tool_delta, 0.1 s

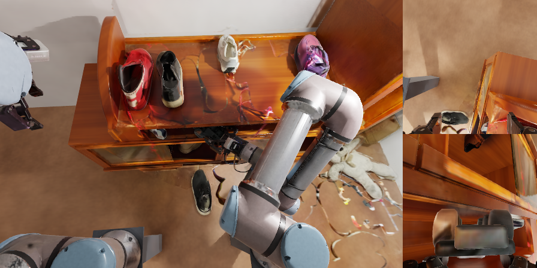R 64 846 397, -78 21 59, -61 0 -79, 72. L -372 429 250, -4 100 -1, -28 0 96, 87. Camera 1420, 2 91 41, 100 -2 0

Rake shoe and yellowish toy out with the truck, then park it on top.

R502481485499500500460 L500500500500500500501
